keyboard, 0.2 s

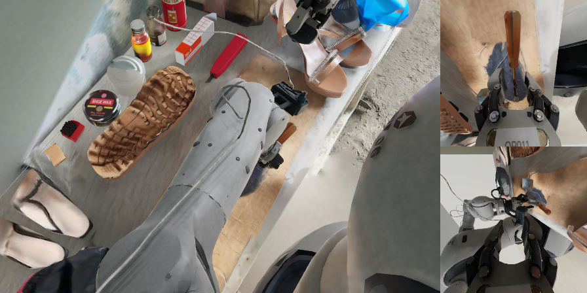R 131 676 567, -61 43 -67, 29 90 31, 37. L 83 854 410, 18 97 19, 73 0 -68, 39. Camera 869, 0 89 45, 100 0 0

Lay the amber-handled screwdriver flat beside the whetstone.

-
